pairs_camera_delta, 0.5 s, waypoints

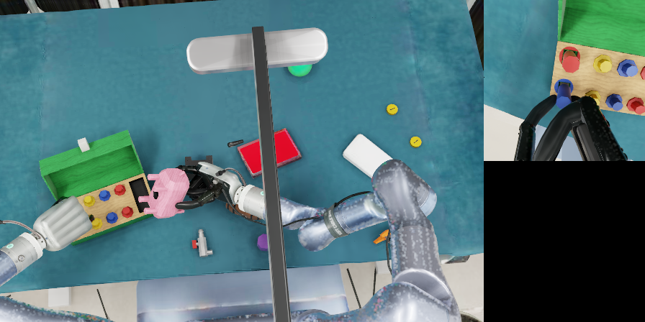R -140 69 1246, -89 19 -41, -43 -66 62, 59, tips -12 86 129, -24 135 147, -24 78 85, -39 80 71, -56 81 63. L -370 137 1305, 0 36 93, 85 -48 19, 17, tips 29 95 117, 53 114 138, 40 78 77, 54 79 64, 69 81 54. Camera 1331, 0 -35 -94

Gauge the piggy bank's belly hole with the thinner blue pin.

R: position x=+0 y=+0 z=+0 rotation rx=+0.1 ry=+0.1 rz=+0.0 grip=-45 thumb thumb_x=+0 thumb_y=+0 thumb_z=+0 index index_x=+0 index_y=+0 index_z=+0 | L: position x=+0 y=-5 z=-14 rotation rx=+0.0 ry=+0.0 rz=-0.2 grip=-17
